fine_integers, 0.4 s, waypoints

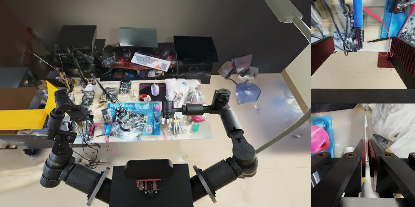R 524 -130 39, 56 -10 -82, -17 -99 0, 5. L 370 470 168, 0 1 -100, 2 -100 -1, 86. Camera -108 -28 1204, 52 0 -86, -2 -100 -1
52440,-13006,3903,29432,-2572,9166,455,37016,46988,16833,-31329,-294,51,8560

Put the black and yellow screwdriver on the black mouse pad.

52481,-12951,5391,29564,-2395,9199,0,37016,46986,16836,-31329,-291,47,8560
